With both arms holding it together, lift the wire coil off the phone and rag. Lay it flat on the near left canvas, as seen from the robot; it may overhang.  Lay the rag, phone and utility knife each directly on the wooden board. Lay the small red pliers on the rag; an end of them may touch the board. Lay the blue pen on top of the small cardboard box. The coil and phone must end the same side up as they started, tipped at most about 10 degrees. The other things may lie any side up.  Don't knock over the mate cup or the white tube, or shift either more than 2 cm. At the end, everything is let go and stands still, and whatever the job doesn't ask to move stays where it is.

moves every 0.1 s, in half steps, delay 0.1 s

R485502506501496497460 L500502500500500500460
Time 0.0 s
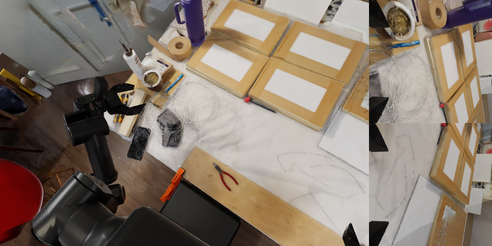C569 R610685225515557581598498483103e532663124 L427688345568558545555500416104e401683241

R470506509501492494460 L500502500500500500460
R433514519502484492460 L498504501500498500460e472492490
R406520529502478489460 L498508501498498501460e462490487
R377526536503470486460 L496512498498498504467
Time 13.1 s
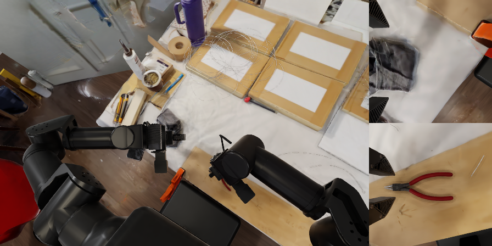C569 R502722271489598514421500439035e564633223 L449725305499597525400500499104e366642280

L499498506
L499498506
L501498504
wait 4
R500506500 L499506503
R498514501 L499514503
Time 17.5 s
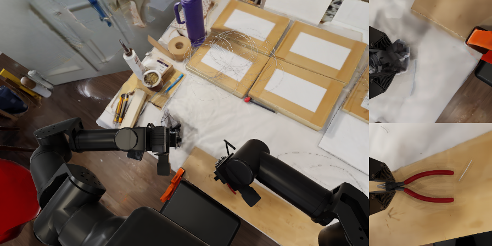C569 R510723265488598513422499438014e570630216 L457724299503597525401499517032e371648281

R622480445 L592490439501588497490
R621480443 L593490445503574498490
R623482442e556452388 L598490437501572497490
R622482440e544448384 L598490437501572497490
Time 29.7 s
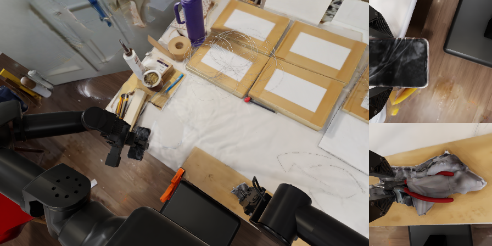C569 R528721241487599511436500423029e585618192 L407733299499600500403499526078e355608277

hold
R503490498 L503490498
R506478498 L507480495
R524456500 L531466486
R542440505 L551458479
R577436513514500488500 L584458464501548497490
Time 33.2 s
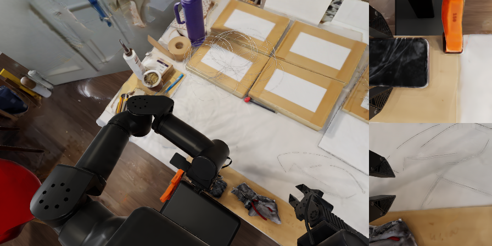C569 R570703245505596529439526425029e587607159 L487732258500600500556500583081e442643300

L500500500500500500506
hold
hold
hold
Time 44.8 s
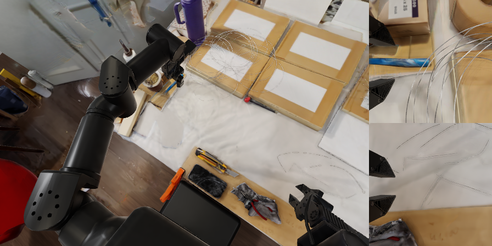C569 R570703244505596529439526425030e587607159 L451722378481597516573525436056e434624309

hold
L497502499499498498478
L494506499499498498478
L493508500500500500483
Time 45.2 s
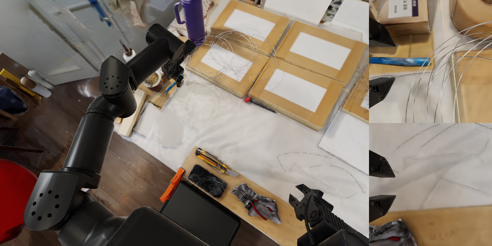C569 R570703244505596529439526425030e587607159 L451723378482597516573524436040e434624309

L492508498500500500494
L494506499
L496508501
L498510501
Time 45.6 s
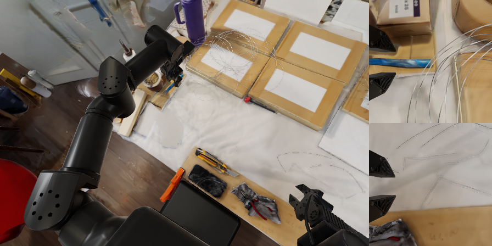C569 R570703244505596529439526425030e587607159 L451724378483597516573523436035e433625309

L496510501
L497510502
L497510502
L497510502
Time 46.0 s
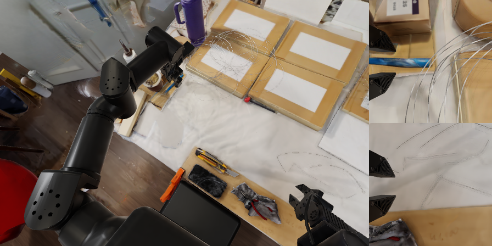C569 R570703244505596529439526425030e587607159 L450726378483597516573523436035e434625309

L496510501
L494508502
L495508503
L497510502
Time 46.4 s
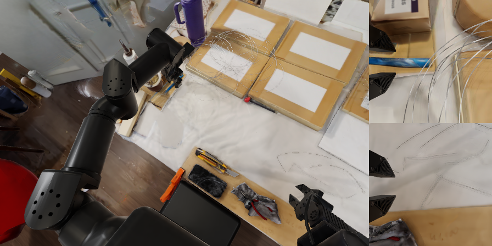C569 R570703244505596529439526425030e587607159 L450727379483597516574523436035e435626308

L498510501
L496510501
L496506501
L496502501
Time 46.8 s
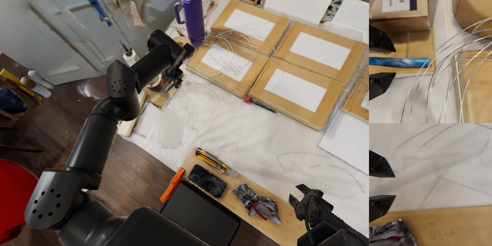C569 R570703244505596529439526425030e587607159 L450729379483597516574523436035e437627308

hold
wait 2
L498502501501500502465
L498502501501500502465
L497502499500500500475
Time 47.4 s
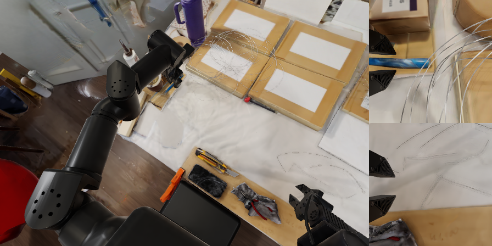C569 R570703244505596529439526425030e587607159 L449729379482597516573524436015e437627308

L497500499500500500486
L500500500500500500486e506502498
L503500498500500500486e511502498
L505490497
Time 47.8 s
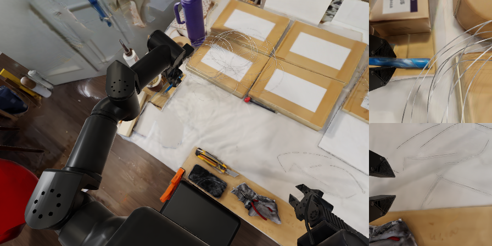C569 R570703244505596529439526425030e587607159 L449729379482597516573525437015e436627308

L507480495499500498490e483486507
L503452498
L503432498
L507412500
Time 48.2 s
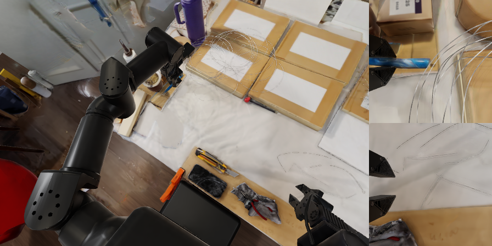C569 R570703245505596529439526425030e587607159 L449722377481597515573524436015e432623310

L509404499
L508402504
L504406509
L490416528502522499490
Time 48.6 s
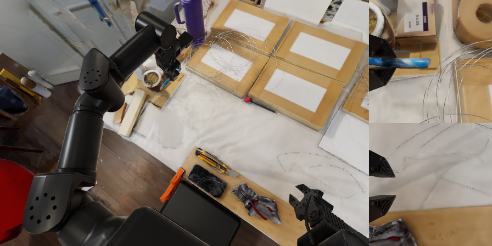C569 R570703245505596529439526425030e587607159 L450704376482597515573524436015e425615312

L481424547502542499490
L460444569504558502490
L448458582505564504490
L438496579503570505490
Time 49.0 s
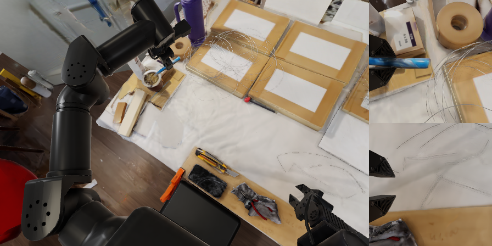C569 R570703245505596529439526425030e587607159 L447695388491597521546523414015e418607312

L441524573501570504490
L444556560499570503490
L446572559501570502490
L445582540499552503490
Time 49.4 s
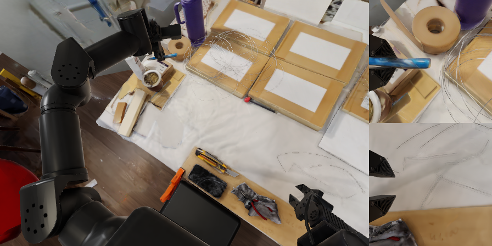C569 R570703245505596529439526425030e587607159 L440702402503597524495525403015e410610311

L447582529501536504490
L467570513499518503490
L478556500
L493534497
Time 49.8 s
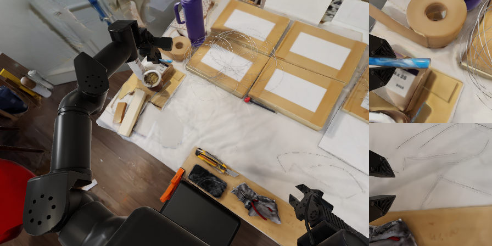C569 R570703245505596529439526425030e587607159 L432715406506597523479524405015e414621311

L499520498
L504506502
L504502502
L504498502
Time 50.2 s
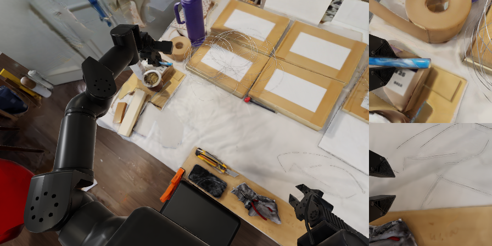C569 R570703245505596529439526425030e587607159 L432717405505597523479524405015e416625310

L504498502
L502498503
L502498503
hold
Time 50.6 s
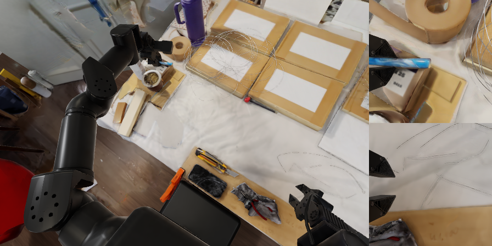C569 R570703245505596529439526425030e587607159 L432717406505597523480524405015e416625310

hold
hold
hold
L500498500500500500518
L500498500500500500518
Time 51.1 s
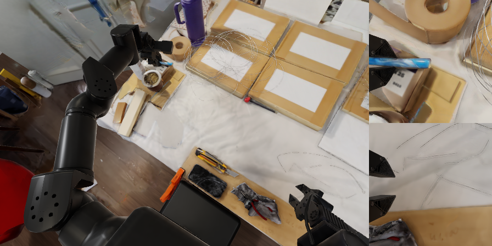C569 R570703244505596529439526425030e587607159 L433717405506597523480524405016e416625310

L498500501500500500516
L496500501501500502507
hold
Le504502499
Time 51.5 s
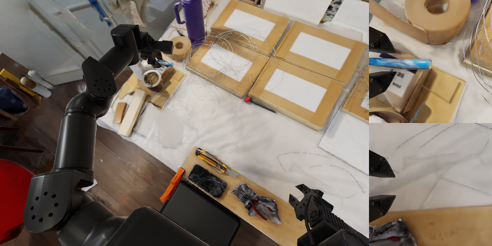C569 R570703245505596529439526425030e587607159 L433717405506597524479524405032e416625311

Le507506500
Le507506500
L503490498e487486502
L503480493e472472502
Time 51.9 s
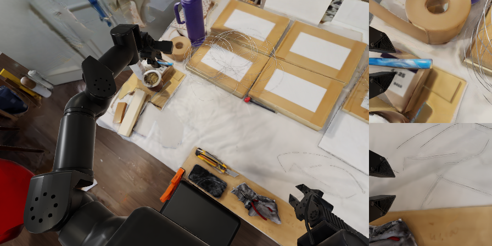C569 R570703244505596529439526425030e587607159 L432717405504597524479524405032e414622311

L521452485
L537430479
L559418476
L565418477
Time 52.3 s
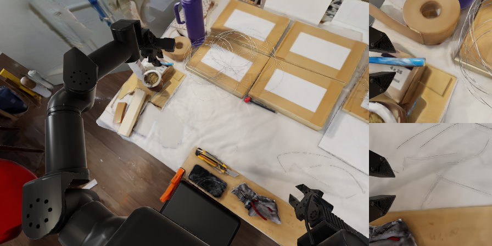C569 R570703244505596529439526425030e587607159 L438706401504597524480524405032e408613311

L552440481
L534462486
L512486492
L502498496
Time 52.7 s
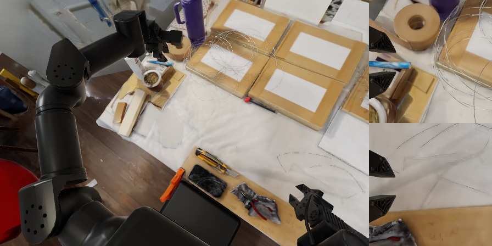C569 R570703244505596529439526425030e587607159 L447697399506597524479525405032e406606311

L497504495
L497504495
L497504495e497508499
L496504498e497510499
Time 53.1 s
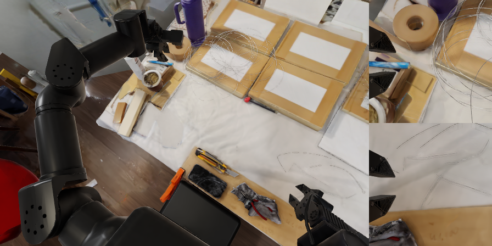C569 R570703244505596529439526425030e587607159 L447697399505597524479525405032e406606311

L499506496
L499504498
hold
hold
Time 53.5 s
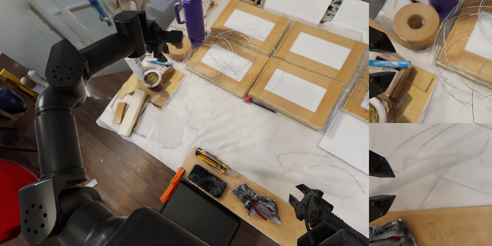C569 R570703244505596529439526425030e587607159 L446698398505597524479524405032e406606311

hold
hold
hold
hold
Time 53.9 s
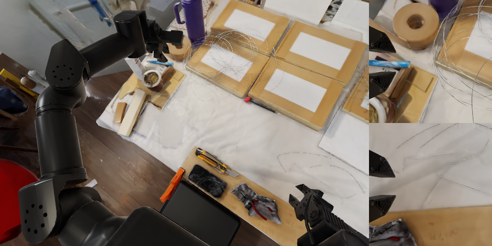C569 R570703245505596529439526425030e587607159 L446698398505597524479524405032e406607311

hold
hold
hold
hold
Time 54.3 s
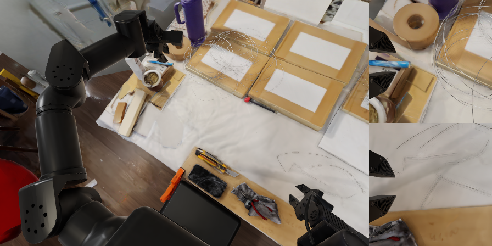C569 R570703245505596529439526425030e587607159 L446698398505597524479524405032e406607311

hold
hold
hold
hold
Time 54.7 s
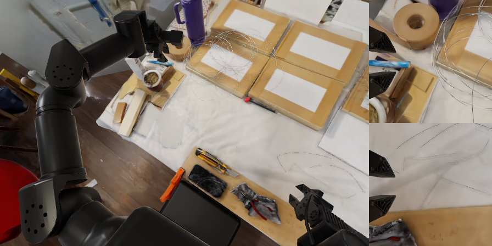C569 R570703245505596529439526425030e587607159 L446698399505597524479524405032e406607311

hold
hold
hold
hold
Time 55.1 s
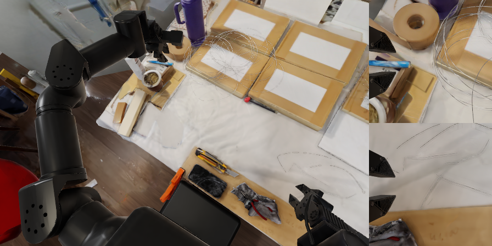C569 R570703245505596529439526425030e587607159 L446698399505597524479524405032e406607311

done
